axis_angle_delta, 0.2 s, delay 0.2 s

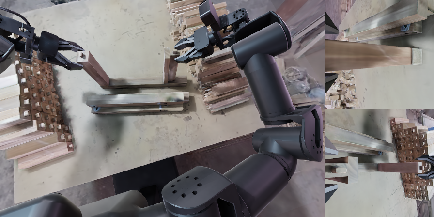R 453 -354 261, 19 79 -59, 97 -23 0, 45. L 537 8 250, -17 -70 -69, 97 -23 0, 60. Camera 149 -201 725, 24 -8 -97, -27 -96 1

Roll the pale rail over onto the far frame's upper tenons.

right position: -0.9 -1.8 1.8; rotation: -0.96 0.28 -0.04 2.7; gripper: 6.2
left position: 0.6 2.0 0.7; rotation: 0.33 -0.93 0.16 0.4; gripper: 6.0
